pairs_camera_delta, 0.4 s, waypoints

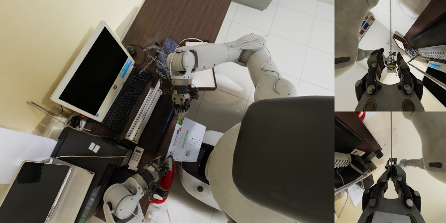R 60 29 720, 2 97 24, 73 15 -67, 2. L 2 204 696, 67 -40 63, -72 -15 68, 31. Camera 960, 0 -25 -97

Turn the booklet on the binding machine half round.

R: rotation rx=+0.0 ry=-0.1 rz=+0.0 grip=-2 | L: position x=+0 y=+0 z=+0 rotation rx=-0.1 ry=+0.0 rz=-0.1 grip=-5
